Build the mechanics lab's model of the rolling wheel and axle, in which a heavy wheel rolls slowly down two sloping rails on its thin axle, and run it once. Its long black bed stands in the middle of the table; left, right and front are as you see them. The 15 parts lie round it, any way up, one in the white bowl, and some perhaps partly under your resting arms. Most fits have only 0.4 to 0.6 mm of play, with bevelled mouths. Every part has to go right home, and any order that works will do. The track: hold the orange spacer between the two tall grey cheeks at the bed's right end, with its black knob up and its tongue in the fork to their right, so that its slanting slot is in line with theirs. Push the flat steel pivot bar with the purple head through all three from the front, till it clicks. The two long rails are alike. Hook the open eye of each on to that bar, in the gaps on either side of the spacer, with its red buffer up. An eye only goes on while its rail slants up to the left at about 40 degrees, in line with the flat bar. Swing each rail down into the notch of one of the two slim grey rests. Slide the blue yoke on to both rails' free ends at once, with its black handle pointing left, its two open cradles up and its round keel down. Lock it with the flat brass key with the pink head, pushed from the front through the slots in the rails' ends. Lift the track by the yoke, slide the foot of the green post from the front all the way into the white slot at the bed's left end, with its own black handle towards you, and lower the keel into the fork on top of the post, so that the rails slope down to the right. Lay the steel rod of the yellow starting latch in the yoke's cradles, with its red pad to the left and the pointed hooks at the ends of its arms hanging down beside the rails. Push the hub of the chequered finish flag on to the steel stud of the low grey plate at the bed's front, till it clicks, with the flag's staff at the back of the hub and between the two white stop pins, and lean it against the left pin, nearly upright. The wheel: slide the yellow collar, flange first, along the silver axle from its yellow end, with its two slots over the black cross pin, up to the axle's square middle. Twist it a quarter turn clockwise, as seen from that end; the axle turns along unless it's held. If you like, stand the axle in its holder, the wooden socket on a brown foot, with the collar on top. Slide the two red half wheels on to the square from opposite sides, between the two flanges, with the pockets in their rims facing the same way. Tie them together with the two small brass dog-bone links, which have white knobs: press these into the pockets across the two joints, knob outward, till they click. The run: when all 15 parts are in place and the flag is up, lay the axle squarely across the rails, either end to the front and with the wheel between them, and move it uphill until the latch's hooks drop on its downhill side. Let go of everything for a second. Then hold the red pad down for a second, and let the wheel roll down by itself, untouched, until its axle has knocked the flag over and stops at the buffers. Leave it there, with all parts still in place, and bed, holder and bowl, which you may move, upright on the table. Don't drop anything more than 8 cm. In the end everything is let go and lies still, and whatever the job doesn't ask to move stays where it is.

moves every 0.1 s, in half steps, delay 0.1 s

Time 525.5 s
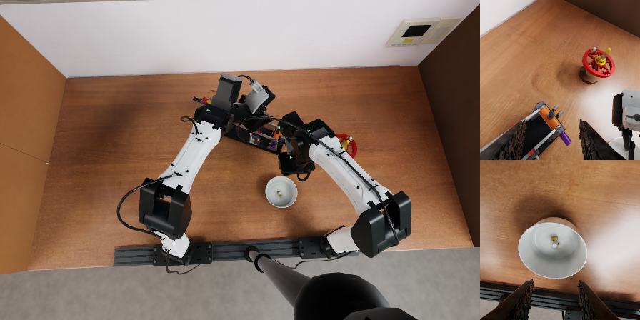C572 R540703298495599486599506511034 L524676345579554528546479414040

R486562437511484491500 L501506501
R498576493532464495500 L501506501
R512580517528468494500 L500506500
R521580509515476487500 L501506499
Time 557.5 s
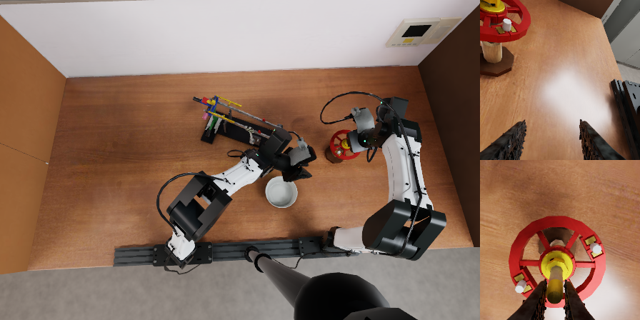C572 R596697331496595532597495525012 L560704306587547489507465406040

R499476501508498500490
R499476501508498500490
R499480501506498500490
R499486501
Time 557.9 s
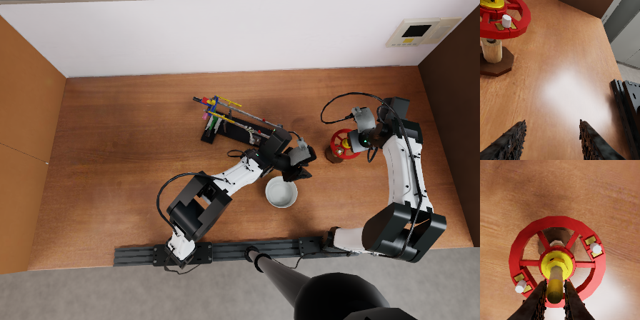C572 R596695331497594535597494525012 L560704306587547489507465406040

R499492501
R500492503
R499492504
R499492504
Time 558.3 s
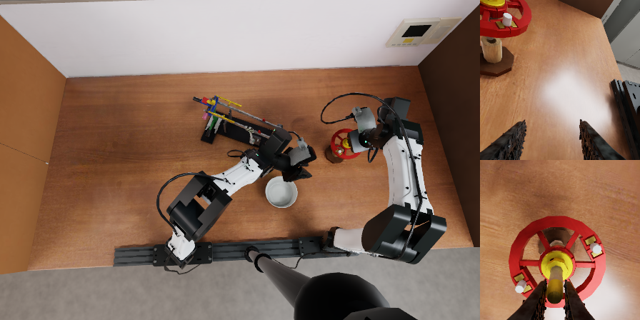C572 R596695331497594534597494525012 L560704306587547489507465406040

R499492504
R500494503
hold
hold
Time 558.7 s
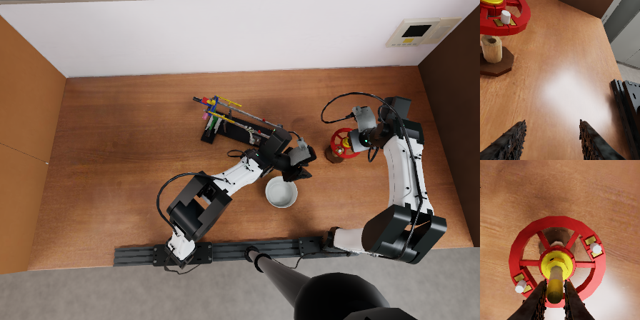C572 R596694331496594535597494525012 L560704306587547489507465406040

hold
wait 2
R500494500 L495492511501496501500
R500490500 L489482520504494501500
R497472497503498497490 L484464534507488504500
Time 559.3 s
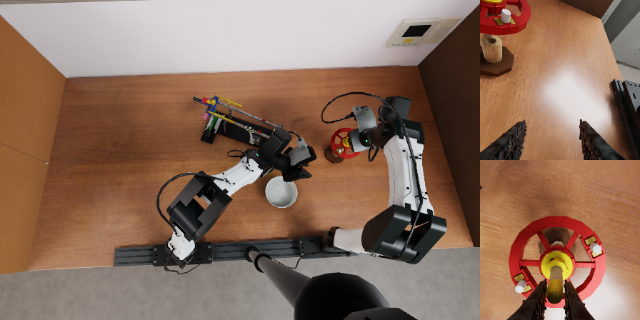C572 R595693331496594535597494526012 L560705306587548489508465407040

R493458496504496496490 L480442547513484504500
R480438481509486484490 L473416566521482501500
R467426468515474473490 L469392576528480496500
R461436477519466460490 L458384582534476499500
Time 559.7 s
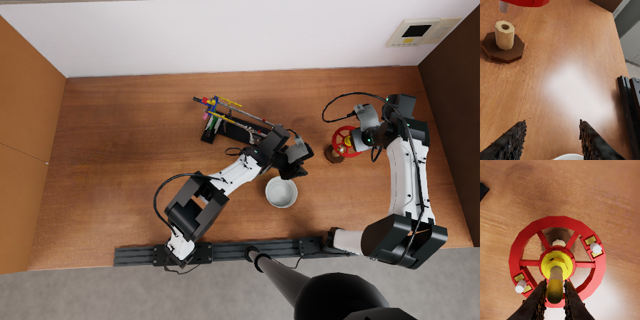C572 R592684328498592539594489532012 L556703311584554495517466408040

R469454495520464453490 L446388586535472503500
R477494530516464449490 L427398594540468507500
R479528554511466447490 L416406600541464512500
R475548564508470445490 L398412602543462516500
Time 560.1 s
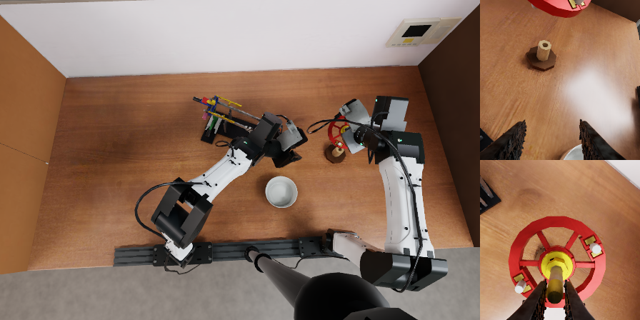C572 R583673333505582557580462547012 L546693322580558514532478408040

R468556566510472443490 L387414602544460520500
R458556565511474442490 L372410600544456523500
R452552559513476440490 L364408594545454526500
R443546551515478440490 L352404583545454529500
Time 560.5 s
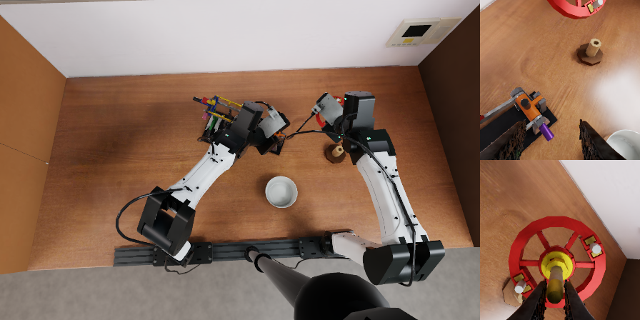C572 R571674347510569572557437553012 L527687335566564539553497415040

R438544545518480440490 L344404575542454531500
R426540532521484440490 L336404562541454536500
R419538522524488440490 L330402554538452539500
R411538504527492443490 L337406538534454537500
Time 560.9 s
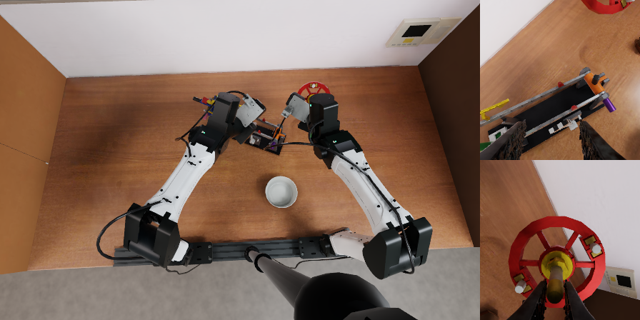C572 R550673356509547588528414543012 L501678345540567563571521433040

R409536491528496444490 L344406528532456536500
R413536470528500447490 L379418517528466529500
R418536455528504450490 L408428509522476523500
R432538438524510454490 L442444506516486515500
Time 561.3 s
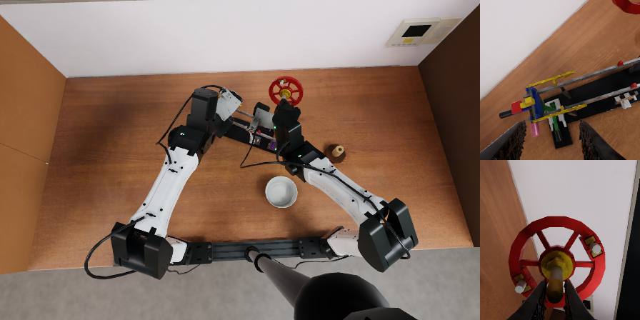C572 R527671352503523597509403523012 L485672347521566572576535446040

R444540431522514457490 L463452504513490510500
R456550442517518464490 L477452503511494505500
R464556457513518469490 L482454502511496503500
R473572482505520472490 L483452503513496501500
